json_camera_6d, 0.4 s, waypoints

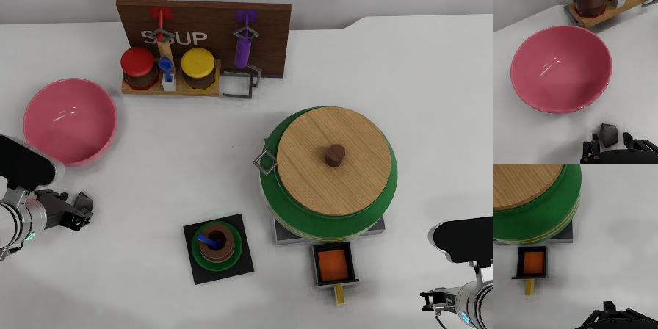R 275 183 927, -2 11 99, 99 -11 4, 0. L -273 65 1037, 19 -5 98, 88 46 -14, 41. Camera 1040, 0 -31 -95
{"right": {"position": [0.275, 0.183, 0.927], "rotation": [-0.112, -0.988, 0.106, 0.993, -0.109, 0.036], "gripper": 0.000}, "left": {"position": [-0.273, 0.065, 1.037], "rotation": [0.446, -0.885, -0.133, 0.876, 0.462, -0.140], "gripper": 0.041}}

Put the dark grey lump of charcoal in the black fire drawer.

{"right": {"position": [0.275, 0.183, 0.927], "rotation": [-0.111, -0.988, 0.106, 0.994, -0.108, 0.035], "gripper": 0.000}, "left": {"position": [-0.266, 0.063, 1.056], "rotation": [0.443, -0.887, -0.135, 0.876, 0.460, -0.146], "gripper": 0.042}}
